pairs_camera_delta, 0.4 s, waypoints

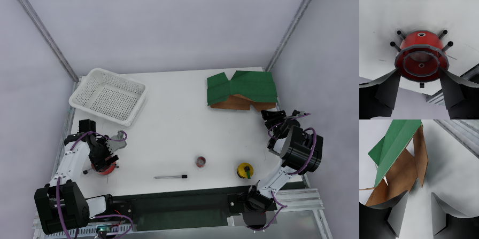R 444 -28 1042, 9 -72 69, 61 59 53, 45. L -350 183 920, 13 36 93, 52 77 -37, 73. Camera 959, 0 -48 -88

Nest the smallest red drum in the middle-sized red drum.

R: position x=+0 y=+0 z=+0 rotation rx=+0.0 ry=-0.1 rz=+0.1 grip=+1 | L: position x=+33 y=-19 z=-28 rotation rx=+2.7 ry=-2.8 rz=-4.8 grip=-2
